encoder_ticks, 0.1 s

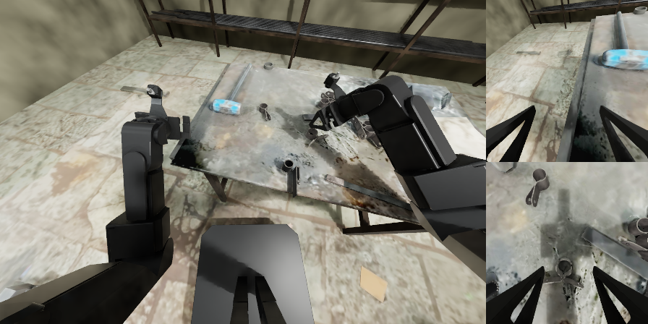R joints -28 38 21 -102 -50 7 83, 578 -242 75, 42 28 -86, 55 -83 0, 76. L joints 10 -12 3 116 5 -2 -70, 569 269 87, 83 8 -56, 0 -99 -15, 99. Torso joints 100. Base. Camera 218 28 420, 49 1 -87, -1 -100 -1
1724,2480,2282,884,1475,2126,2994,76,2159,1915,2078,3371,2103,2024,1248,99,100,0,0,2048

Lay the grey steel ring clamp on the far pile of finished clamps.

1724,2504,2330,884,1467,2111,2962,76,2159,1915,2078,3371,2103,2024,1248,99,100,0,0,2048
